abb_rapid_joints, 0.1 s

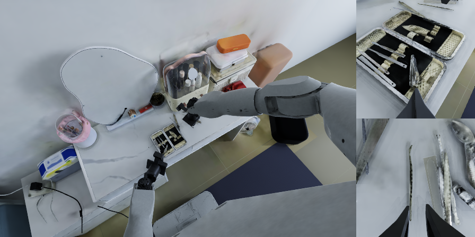R joints -46 -36 94 59 -85 -42 -12, 541 -263 26, 7 1 -100, 36 -93 2, 19. L joints -5 9 -28 -64 -6 -8 23, 442 -27 23, 54 -69 -49, -79 -62 0, 0. Torso joints -52. Base. Head -28 62. Camera 181 27 966, 40 -22 -89, -49 -87 0
T_ROB_R: MoveAbsJ [-46.0,-36.3,93.9,59.2,-84.8,-42.3,-11.6], vmax, fine, tool0;
T_ROB_R: g_MoveTo 18.9;
T_ROB_L: MoveAbsJ [-4.7,9.3,-27.5,-64.2,-5.9,-7.5,22.6], vmax, fine, tool0;
T_ROB_L: g_MoveTo 0.0;
Set_torso [-51.8];
Set_base [0.0,0.0,0.0];
Set_head [-28.0,62.0];

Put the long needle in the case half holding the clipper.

T_ROB_R: MoveAbsJ [-45.8,-36.0,94.0,58.7,-84.7,-42.3,-11.4], vmax, fine, tool0;
T_ROB_R: g_MoveTo 19.7;
